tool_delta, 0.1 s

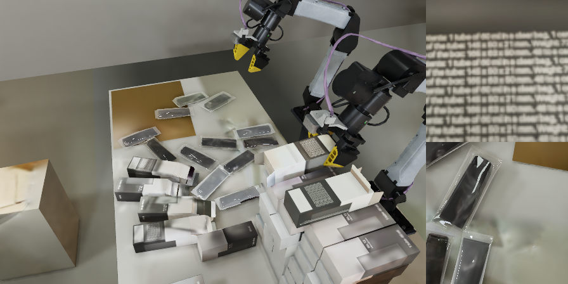R 113 556 1024, -51 82 -25, -44 0 90, 94. L 259 530 538, -51 85 -14, -27 -1 96, 63. Camera 859, 0 68 74, 100 0 0

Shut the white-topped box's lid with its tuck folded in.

R500500500500500500500 L499498502501499499497
